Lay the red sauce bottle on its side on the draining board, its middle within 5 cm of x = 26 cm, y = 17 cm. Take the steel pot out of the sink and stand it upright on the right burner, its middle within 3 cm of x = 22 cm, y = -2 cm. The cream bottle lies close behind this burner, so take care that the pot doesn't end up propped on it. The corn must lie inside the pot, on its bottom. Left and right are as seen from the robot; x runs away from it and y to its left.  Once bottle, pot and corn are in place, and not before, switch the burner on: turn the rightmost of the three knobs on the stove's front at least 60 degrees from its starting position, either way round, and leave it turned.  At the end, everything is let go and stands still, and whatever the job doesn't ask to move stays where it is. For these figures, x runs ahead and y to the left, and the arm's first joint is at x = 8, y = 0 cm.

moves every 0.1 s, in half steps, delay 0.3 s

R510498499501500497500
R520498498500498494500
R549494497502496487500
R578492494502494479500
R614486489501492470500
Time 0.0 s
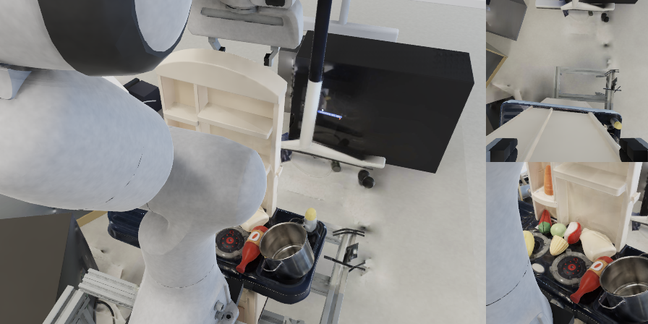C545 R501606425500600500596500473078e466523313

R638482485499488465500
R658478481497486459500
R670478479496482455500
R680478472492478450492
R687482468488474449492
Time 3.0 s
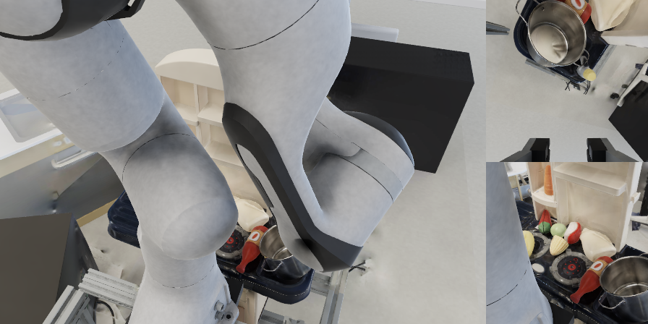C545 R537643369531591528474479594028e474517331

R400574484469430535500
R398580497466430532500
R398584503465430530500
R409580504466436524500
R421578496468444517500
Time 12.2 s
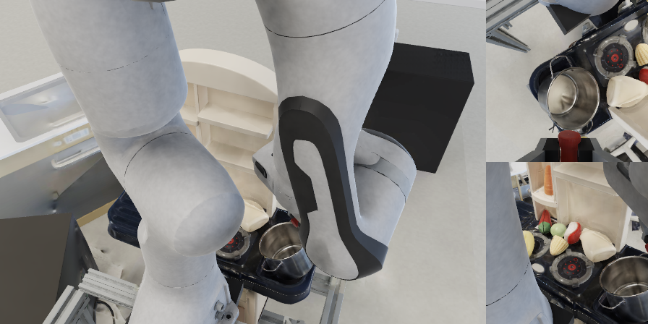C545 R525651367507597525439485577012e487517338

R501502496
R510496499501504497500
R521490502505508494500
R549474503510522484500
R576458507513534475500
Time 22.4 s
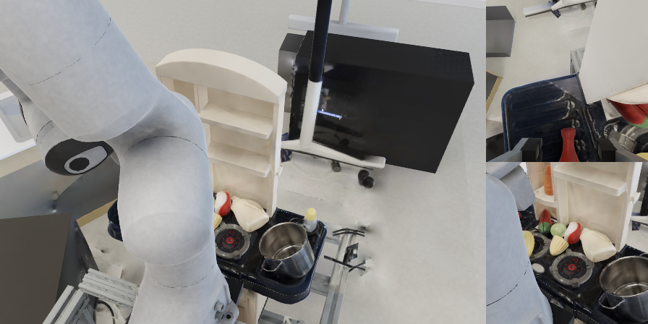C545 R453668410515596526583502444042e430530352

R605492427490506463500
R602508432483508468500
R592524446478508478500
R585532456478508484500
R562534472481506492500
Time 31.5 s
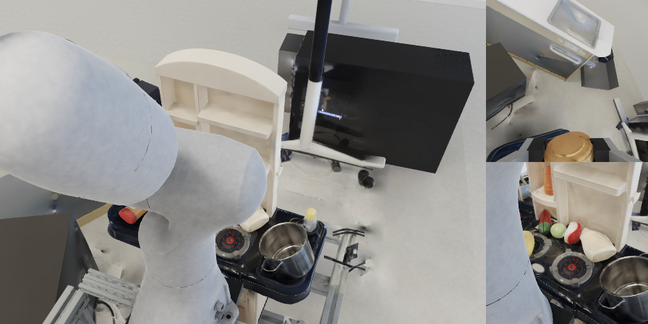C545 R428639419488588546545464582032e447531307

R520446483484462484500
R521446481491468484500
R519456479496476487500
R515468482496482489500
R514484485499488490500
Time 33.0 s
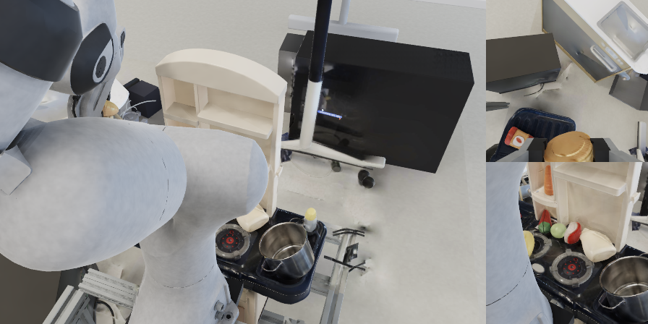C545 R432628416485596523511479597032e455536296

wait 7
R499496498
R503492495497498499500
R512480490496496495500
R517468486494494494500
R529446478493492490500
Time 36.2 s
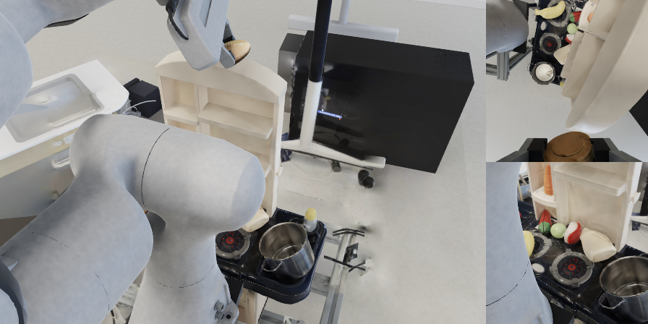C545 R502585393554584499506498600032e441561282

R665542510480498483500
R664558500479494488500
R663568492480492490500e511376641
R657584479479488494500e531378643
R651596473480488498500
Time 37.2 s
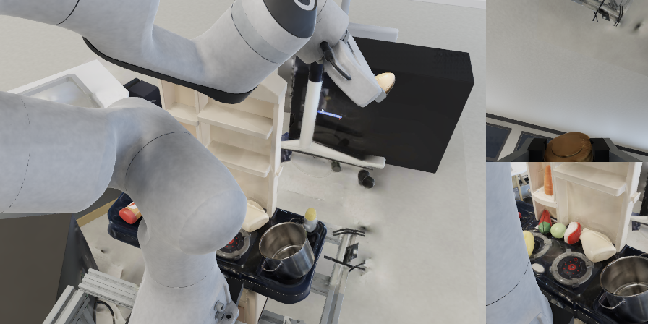C545 R557602387575565489499518598032e439531319

R537618438484480530500e632448559
R521612441483478531500
R510608444482476529500
R498602448481474527500
R492598450481474525500
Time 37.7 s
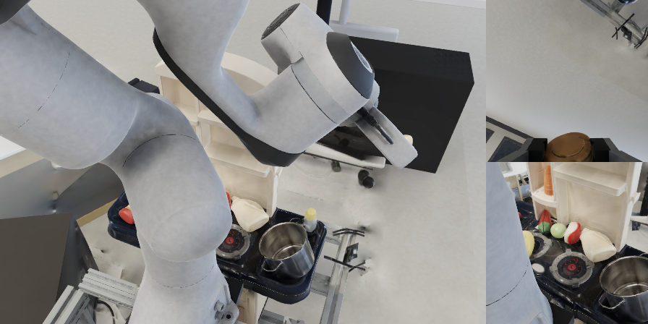C545 R564624376567573491482529594032e454520333

R487592454481472525500
R482586455480472523500
R477580461482470523500
R474574464484468522500
R464568474488464521500
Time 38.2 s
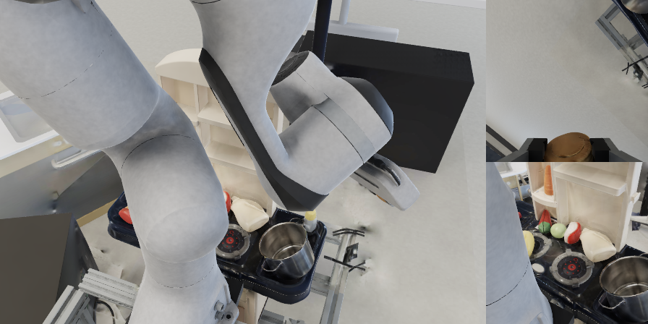C545 R560640368560579492461539583032e468516337

R456564480488462523500
R436558497491456526500
R418554513494452527500
R402548527497456530500
R390542537500460534500
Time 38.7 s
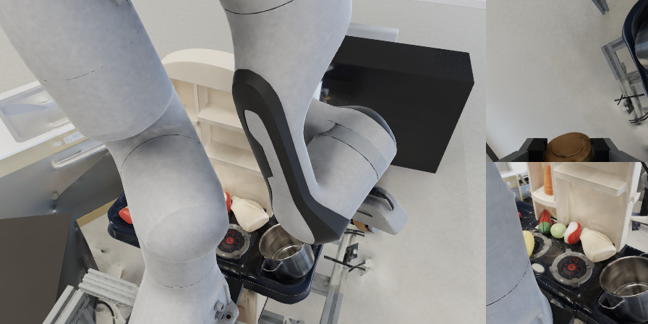C545 R551650363554584498438541566032e477516339

R388542536500468534500
R388542531498474534500
R396548523495482531500
R404554514493486530500
R427550509493492525500
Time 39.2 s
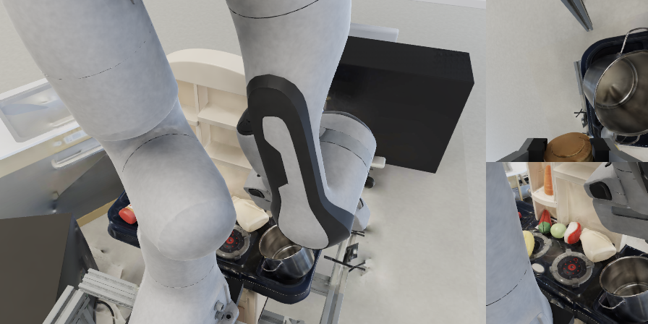C545 R532657370538592510417529547032e481516341

R449544504492496519500
R474532498492498515500
R493524492494500508500
R506516492495502506500
R510512493497504503500
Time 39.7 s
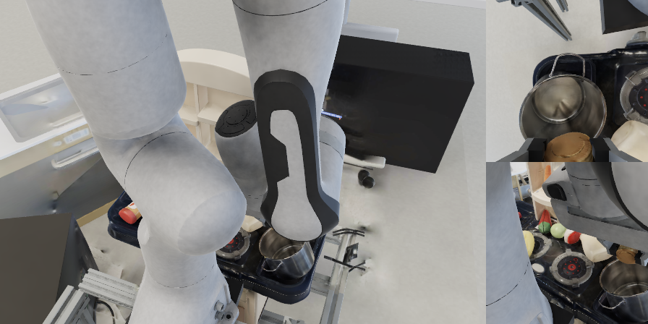C545 R517664373525596510410520540032e486516344

R511510494497504503500
R508510493497504503500
R506510494
R505508496
R502506499
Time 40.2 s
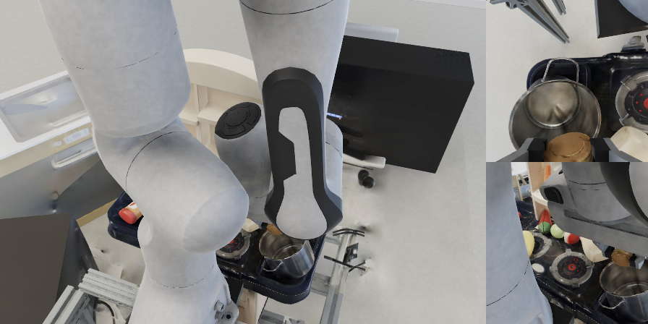C545 R517665372525596510410519540032e489516347

hold
hold
R499496503
R499496503
R499496503
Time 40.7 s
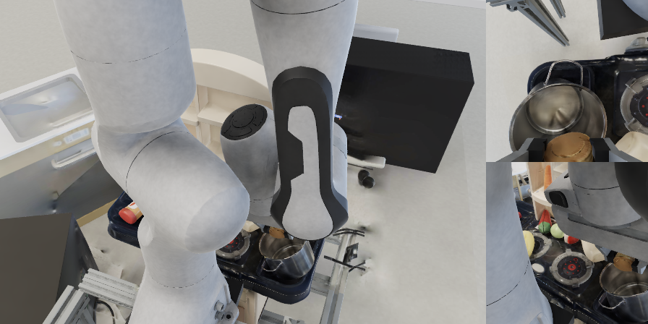C545 R518666372523597508410518540032e491517349

R499496503
R499496503
R499496503
R499496503
R503500501500502500500
R504506501497504499500
R507520496495510497500
R508534493491516497500
R510548491487516492500
R512558490482514489500
R508558491482510489500
R503556491483508493500
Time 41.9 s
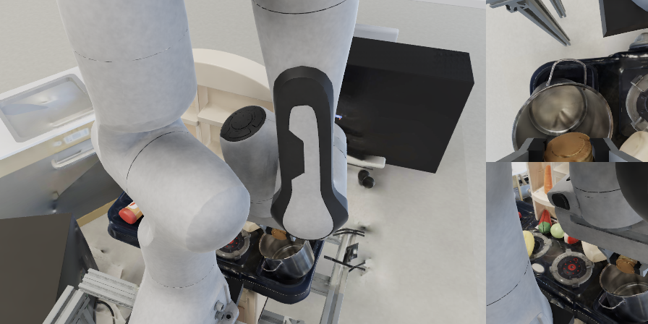C545 R520668371527596506413522545032e493518351

R505544494489504497500
R506536498492504501500
R504526501494502502500
R504518499
R502514499496500501514
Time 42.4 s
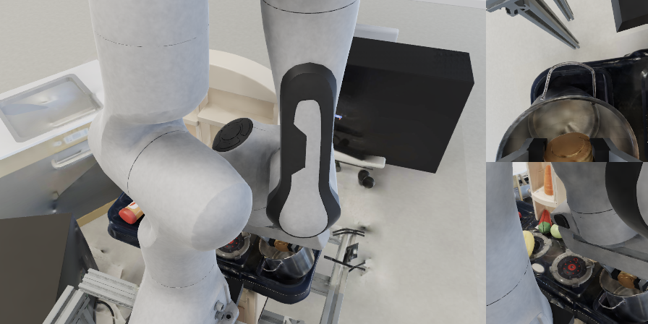C545 R521674369533594498417530547032e499520359

R499512498496500501508
R499512498
R499512498
R499510498
R501508497
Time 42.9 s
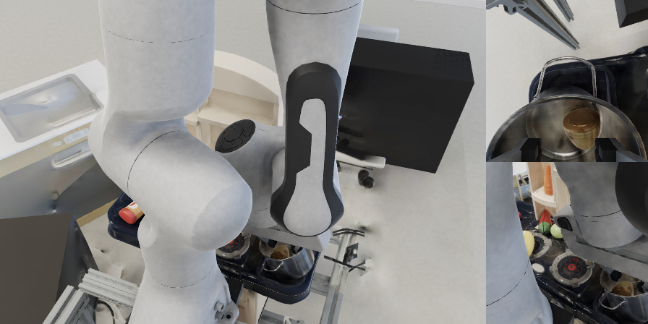C545 R522675370533595498417530547040e501521362

R501506497
R501504497
R501502497
R501502497
hold
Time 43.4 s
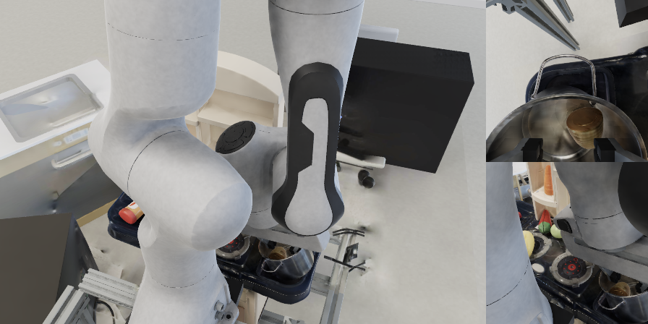C545 R521676370532595497416530546039e502522363

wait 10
R497496497
R493490498
R488478502504498507500
R485464505508496512500
R477452505511490528500
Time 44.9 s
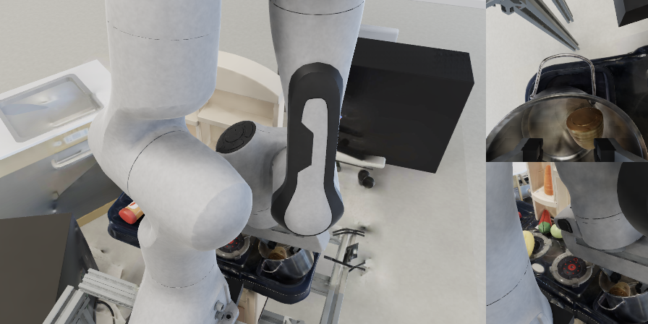C545 R521677370532595497417530547038e502522363

R473440509515484539500
R479440507514478544500
R488446502511474543500
R502466499505468517500
R510486499502462493500
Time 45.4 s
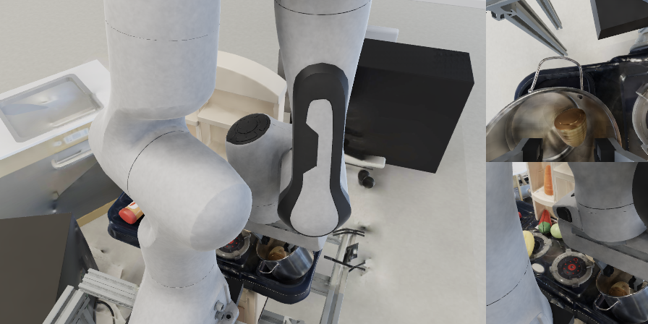C545 R517673371515599500412513545038e503521362

R512482498503466478500e455480458
R515466500507472468500e424470438
R524452488507482468500
R539440477509492468500
R543438471505498471500
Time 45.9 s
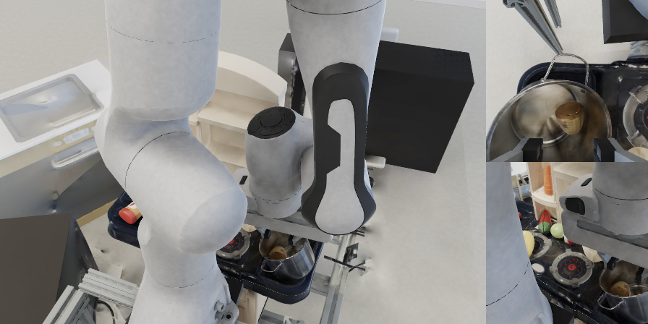C545 R519672373513599503405512530038e502521359

R542442474504500473500
R529452480502498479500
R520462483501498483500
R507470489500496487500
R498476494501496491500
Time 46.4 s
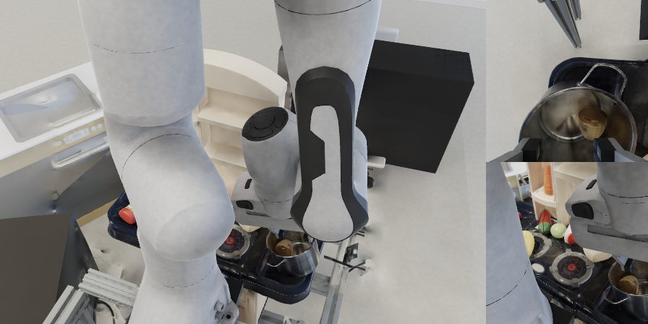C545 R528667370526596505407523529038e497518352

R492478496500496494500
R492478496500496494500
R492478494500496494500
R491478492502496493500
R496476493502498493500
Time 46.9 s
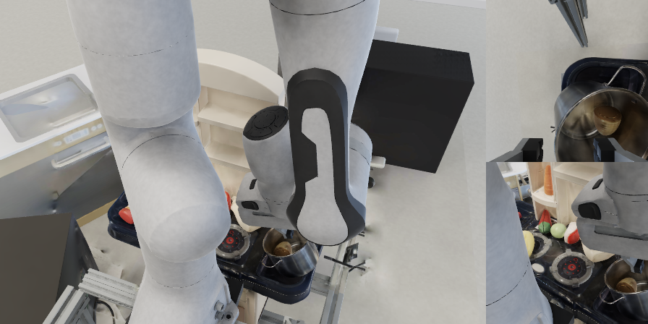C545 R529666370528596504408526529038e494517350

R501476497503498491500
R509478501503498491500
R512482505502500493500
R510490505
R507498502
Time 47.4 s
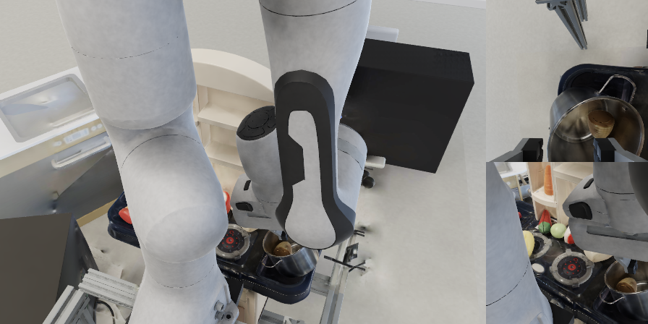C545 R527664368529596504408527528038e491517348

R503504501
R499506503
R499506503
R499506503
R500506500
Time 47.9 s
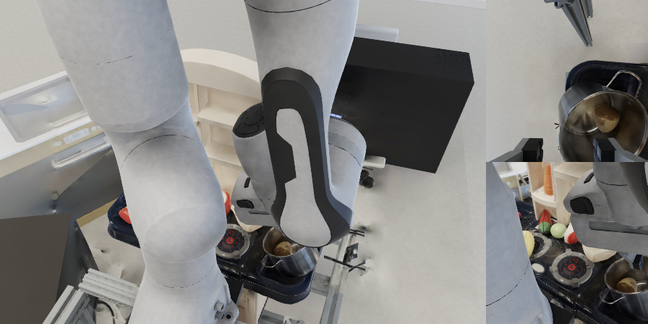C545 R529662368532595505409530528038e487516347

R500506500
R499506498
R499506498
R502506499
R502504499
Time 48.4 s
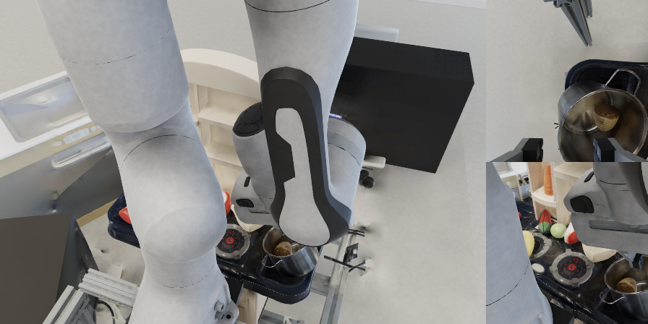C545 R528662369532595505409529528038e487516347

R504502501
R507500502
R505498503
hold
hold
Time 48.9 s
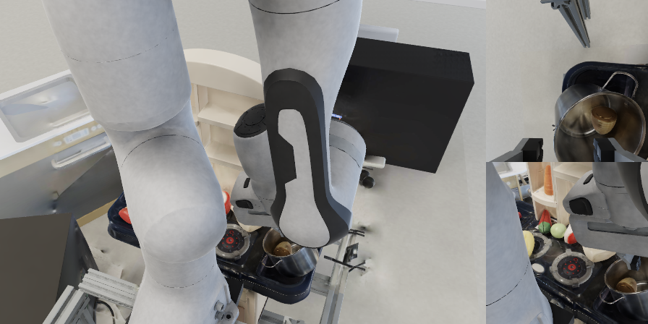C545 R528663368531595504408528528038e488516347

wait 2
R500502500500502500500
R501504502499504498500
R511510503496510495500
R520518504493516492500
R523528499486516488500
R522534495481514487500
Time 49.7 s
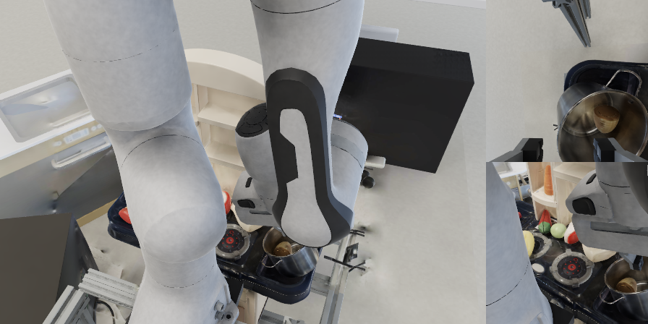C545 R529663369532595504409529530038e489517348

R513536489482510491500
R505538488484506495500
R501530491491502497500
R506522498
R506512505
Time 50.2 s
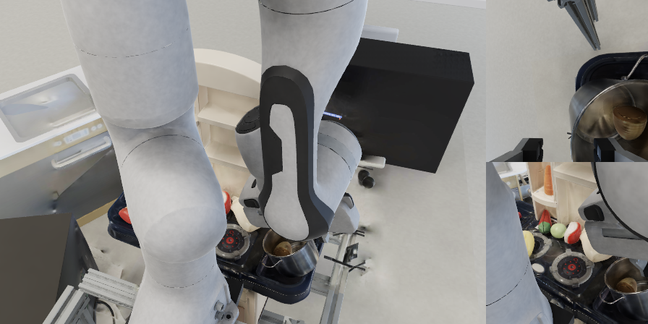C545 R533668368539592492415539535038e494518351

R506506506
R504504507
R502502506
R502502506501500496491
R502500506501500496491
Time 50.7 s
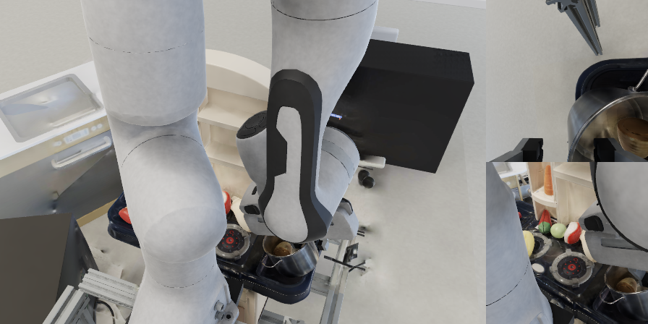C545 R534670367538592489414539534038e498519353

R500500506501500497483
R500500506501500497484
R499500504502500499485
R500500500502500499496
R500496500e503500501
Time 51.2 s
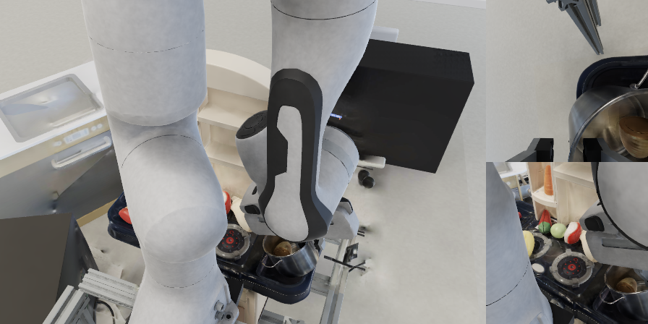C545 R534670368539591490415540534003e498519353

R500496500
R500496500
R499496498
R501496496
R501496496
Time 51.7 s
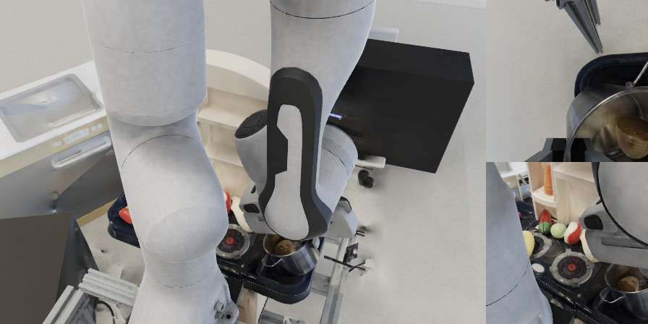C545 R534670368539591490415540534003e498519353

R501496496
R499496498
R499496498
R500496500
R498496501
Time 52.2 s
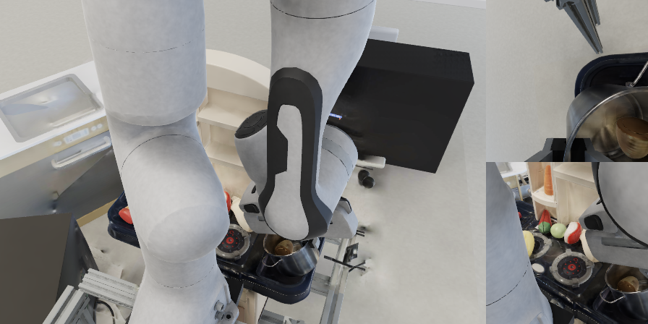C545 R534670368539591490415540535003e498519353

R498496501
R498496501
R500496500
R500496500
R500496500
R500496500
R500490500
R497486499502498499497
R497474499506498500497
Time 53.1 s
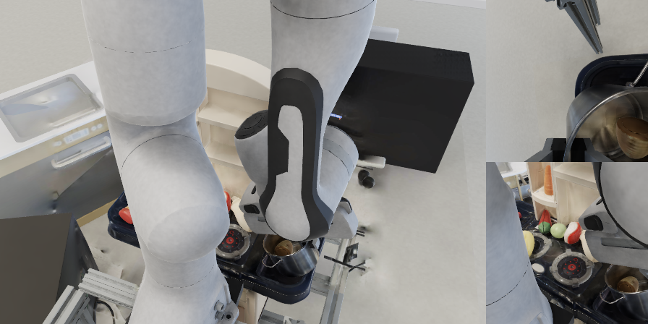C545 R534670368539592490415540534003e497519353

R499462496513498500497
R501448496520498502497
R501438496524500503497
R478444497527504512497
R455456498526506523497
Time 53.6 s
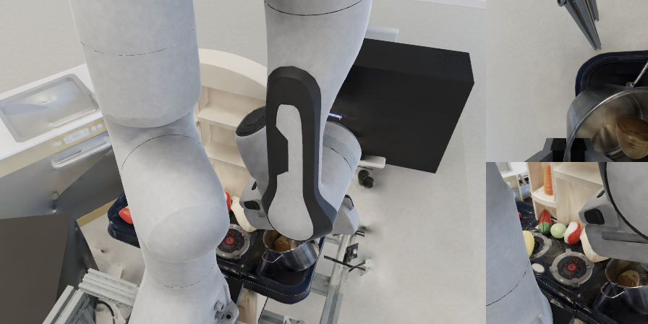C545 R534666369538592497414537535003e493517350

R429472502522508535497
R413484509517506541497
R403496512510506543497
R401502511504506545497
R401508511499506542497
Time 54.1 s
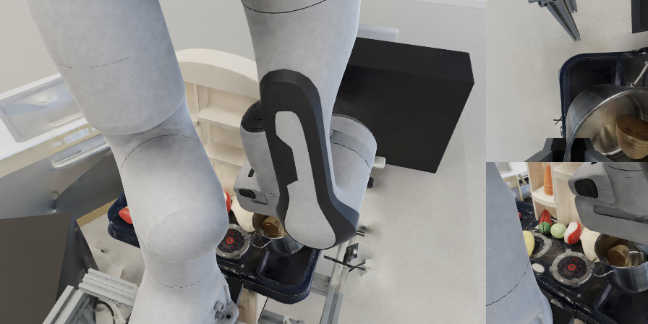C545 R525658370522597512410516540003e484516345

R401514511494506542497
R410526508488508533497
R418534507484508528497
R444542507485508518497
R467548508488506508497
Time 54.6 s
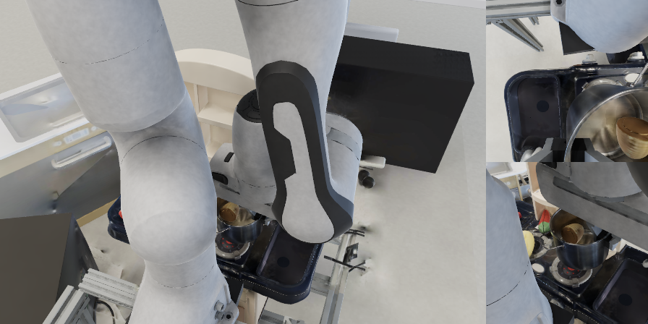C545 R506657372500599513410494543003e484516349

R488546510492506501497
R499542511496504499497
R501532516
R502524518
R502518518
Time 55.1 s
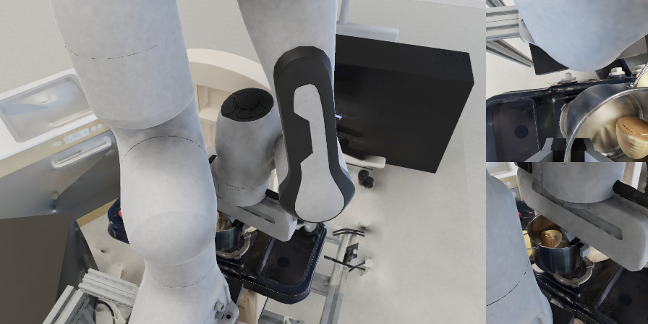C545 R499662371497600505412495548003e488517354

R501516516
R501516516
R499514515
R495512510
R494508506
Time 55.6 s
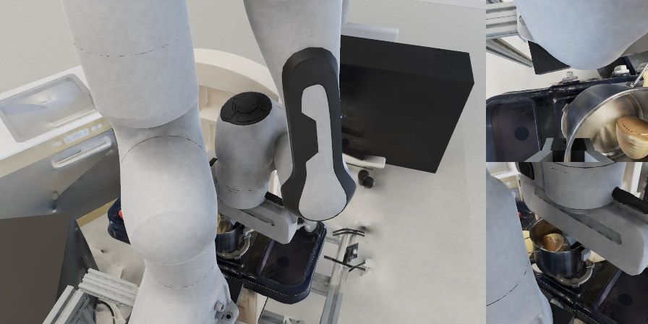C545 R500664372498600505413495548003e492518355

R496504501
hold
R501498497
R501496497
R501496497
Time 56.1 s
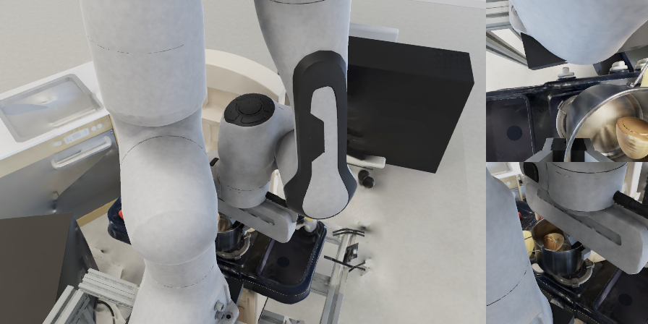C545 R499666373495600505412493548003e496519357

R501496497
R501496497
R501496497
R501496497
R501496497
R503502497498500494497
R504506499499500490497
R503512501498500488497
R502516506499498490497
R499516504498498492497
R499516498498496494497
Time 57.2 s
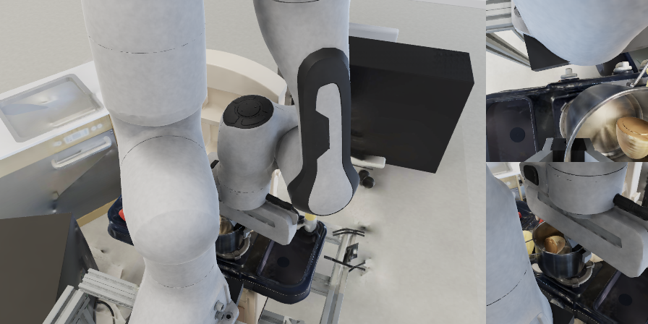C545 R500667373498600505413496549003e496519358

R498516494497494497497
R494516494497494499497
R492516494496492501497
R490514495496492501497
R490514495496492501497
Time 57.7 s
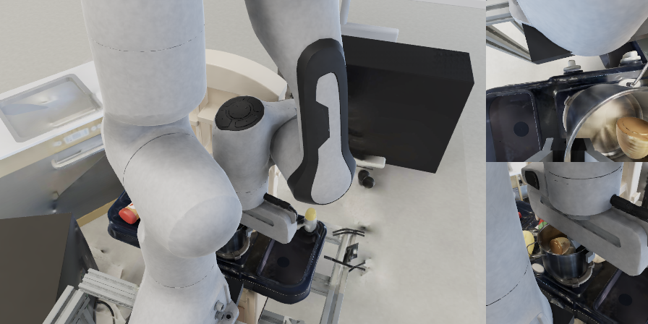C545 R502668374503600505414500550003e495519360

R490514495496492501497
R490514495496492501523
R490514495496492501523
R489514497496492501520
R488514495497492503500
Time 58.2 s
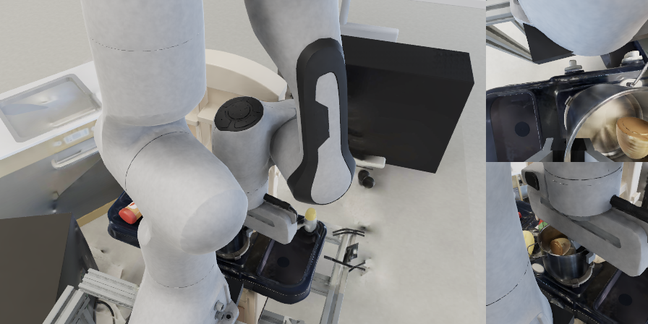C545 R502668374503600505414500550005e494519360

R488512495497492503500e518506511
R488512495497492503500
R500500500500500500500
hold
hold
